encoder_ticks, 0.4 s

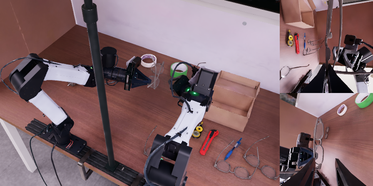R joints 3 62 52 -25 -48 33, 291 -103 287, 50 78 -38, 23 -54 -81, 34. L joints -23 72 35 25 48 -75, 280 0 261, 33 -94 -13, -5 -16 99, 4. Camera -430 -374 1021, 60 35 -72, 50 -87 0
2086,2748,2634,1764,1505,2428,34,1790,2868,2450,2332,2592,1189,4

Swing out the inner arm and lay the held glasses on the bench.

2104,2795,2662,1797,1409,2498,34,1770,2882,2433,2376,2626,1252,0
